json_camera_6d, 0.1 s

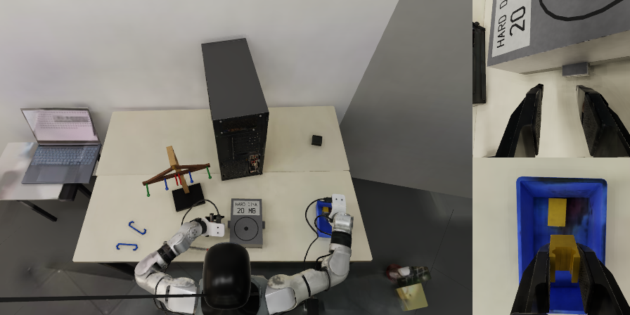R 375 235 1109, 7 10 99, 99 9 -8, 20. L -58 261 1132, 64 -3 77, 0 100 4, 29. Camera 1147, -3 -53 -85
{"right": {"position": [0.375, 0.235, 1.109], "rotation": [0.096, -0.991, 0.088, 0.993, 0.089, -0.081], "gripper": 0.020}, "left": {"position": [-0.058, 0.261, 1.132], "rotation": [0.770, 0.020, -0.638, 0.005, 0.999, 0.037], "gripper": 0.029}}

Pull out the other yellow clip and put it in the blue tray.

{"right": {"position": [0.374, 0.243, 1.130], "rotation": [0.088, -0.994, 0.069, 0.994, 0.083, -0.069], "gripper": 0.000}, "left": {"position": [-0.058, 0.261, 1.132], "rotation": [0.770, 0.020, -0.638, 0.005, 0.999, 0.037], "gripper": 0.028}}
